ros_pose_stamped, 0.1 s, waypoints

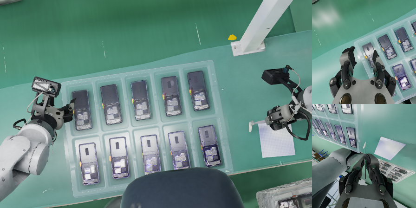R 300 -306 145, -11 42 -90, 13 -89 -43, 4. L 417 269 111, 67 -24 -71, -34 -94 0, 50. Camera 196 19 1205, 17 -1 -99, -8 -100 0
right_pose: {position: {x: 0.2996, y: -0.3061, z: 0.1450}, orientation: {x: -0.972, y: -0.076, z: 0.042, w: 0.219}}
right_gripper: {position: 0.0039}
left_pose: {position: {x: 0.4172, y: 0.2691, z: 0.1109}, orientation: {x: 0.910, y: -0.158, z: 0.377, w: 0.068}}
left_gripper: {position: 0.0499}

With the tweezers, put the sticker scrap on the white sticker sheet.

right_pose: {position: {x: 0.2771, y: -0.3683, z: 0.1399}, orientation: {x: -0.972, y: -0.067, z: 0.045, w: 0.221}}
right_gripper: {position: 0.0011}
left_pose: {position: {x: 0.4172, y: 0.2692, z: 0.1108}, orientation: {x: 0.910, y: -0.159, z: 0.377, w: 0.067}}
left_gripper: {position: 0.0500}
